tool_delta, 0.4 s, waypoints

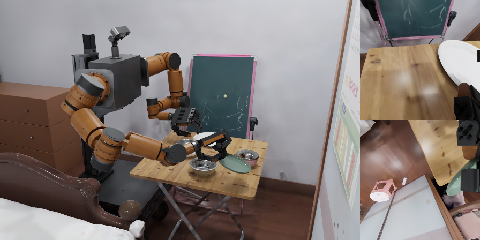R 206 725 1410, 41 90 -17, -91 41 0, 0, tips -96 -84 137, -85 -93 128, -43 -76 98, -37 -91 43, -19 -109 35. L 95 799 1937, 42 89 18, 90 -44 7, 41, tips -96 78 146, -98 119 151, -73 134 147, -36 90 44, -18 109 36. Camera 862, 0 34 94, 100 0 0

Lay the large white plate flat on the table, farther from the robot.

R494522541499501501500t500500500i500500500m500500499r500500500l500500500 L494494538500500500498t500500500i500500500m500500500r500500500l500500500
